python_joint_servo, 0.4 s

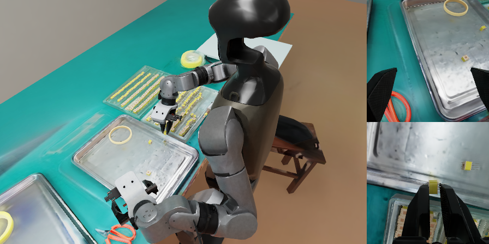R joints -57 -25 55 -4 -6 53 68, 235 17 69, -10 40 -91, 98 21 -2, 10. L joints 25 22 52 -35 -9 41 -70, 165 277 132, 76 -31 -58, -34 -94 5, 82. Camera -101 438 714, 35 -57 -74, -85 -53 0
right.servo_j([-0.993, -0.432, 0.966, -0.068, -0.100, 0.924, 1.187])
right.gripper.move(0.010)
left.servo_j([0.442, 0.377, 0.914, -0.616, -0.166, 0.720, -1.230])
left.gripper.move(0.082)

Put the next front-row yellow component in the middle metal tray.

right.servo_j([-1.124, -0.194, 1.031, 0.292, -0.109, 0.736, 1.181])
right.gripper.move(0.003)
